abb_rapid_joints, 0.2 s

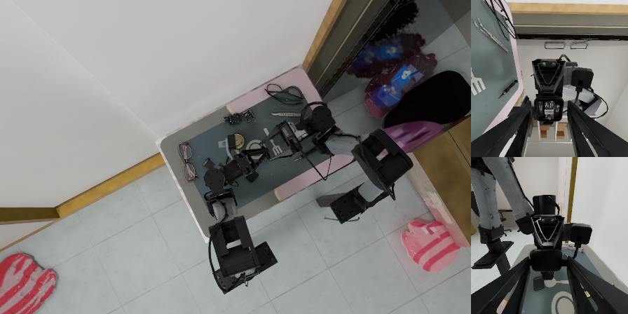R joints 9 103 33 69 -81 0, 290 -15 158, 0 100 0, 100 0 -2, 56. L joints -12 104 34 70 77 -91, 292 1 159, 1 -100 0, 2 0 100, 53. Camera 193 158 1288, 11 -7 -99, -50 -86 0
T_ROB_R: MoveAbsJ [9.1,103.2,33.1,69.4,-80.9,0.1], vmax, fine, tool0;
T_ROB_R: g_MoveTo 55.7;
T_ROB_L: MoveAbsJ [-12.1,104.0,33.7,70.1,77.4,-90.9], vmax, fine, tool0;
T_ROB_L: g_MoveTo 53.4;

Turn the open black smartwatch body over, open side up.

T_ROB_R: g_MoveTo 51.9;
T_ROB_L: g_MoveTo 48.9;
